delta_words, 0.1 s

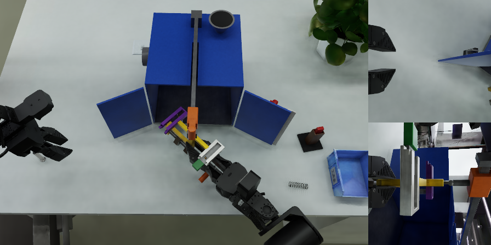R 10 771 332, -70 5 71, 72 0 70, 12. L -337 760 324, 25 95 20, 50 5 -87, 31. Camera 871, -1 89 46, 100 1 0

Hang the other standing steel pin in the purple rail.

R right 0 tipaway 0 close 12 L left 56 down 3 away 4 tipnear 7 cw 1 tipleft 10 open 1
